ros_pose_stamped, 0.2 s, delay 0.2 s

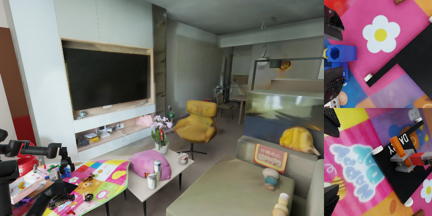R 301 -150 26, 28 50 -82, 86 -50 -1, 82. L 541 133 52, 8 10 -99, -80 60 -1, 49. Camera -243 -1218 1021, 89 39 -24, 41 -91 0
right_pose: {position: {x: 0.3012, y: -0.1499, z: 0.0259}, orientation: {x: -0.828, y: -0.474, z: -0.258, w: 0.151}}
right_gripper: {position: 0.0824}
left_pose: {position: {x: 0.5410, y: 0.1331, z: 0.0523}, orientation: {x: -0.447, y: 0.892, z: 0.025, w: 0.060}}
left_gripper: {position: 0.0494}

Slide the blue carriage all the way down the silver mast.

left_pose: {position: {x: 0.5397, y: 0.1331, z: 0.0430}, orientation: {x: -0.445, y: 0.893, z: 0.028, w: 0.059}}
left_gripper: {position: 0.0000}
